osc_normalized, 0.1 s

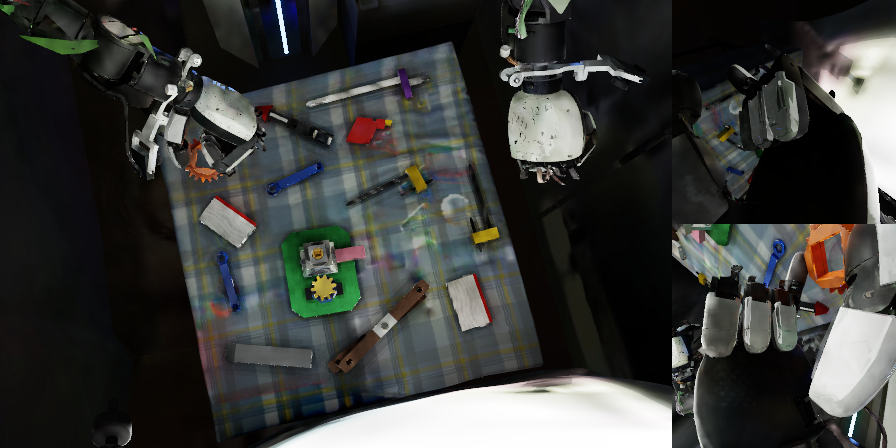R 330 -167 75, -6 -24 -97, -28 -93 25, 42, tips 39 108 72, 40 40 80, 22 77 8, 37 76 -6, 51 75 -20. L 427 316 132, -8 2 -100, 98 -18 -8, 27, tips 45 -96 67, 42 -42 69, 27 -70 9, 41 -69 -5, 55 -66 -17. Camera 666 -52 1104, -19 5 -98, 23 97 0

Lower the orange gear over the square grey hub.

[0.075, 0.064, 0.047, 0.031, -0.017, 0.032, 0.40, 0.000, 0.000, 0.000, 0.000, 0.000, 0.000, 0.000, 0.000, 0.000, 0.000, 0.000, 0.000, 0.000, 0.000, 0.000, 0.000, 0.000, 0.000, 0.000, 0.000, 0.000, 0.29, 0.000, 0.000, 0.000, 0.000, 0.000, 0.000, 0.000, 0.000, 0.000, 0.000, 0.000, 0.000, 0.000, 0.000, 0.000]
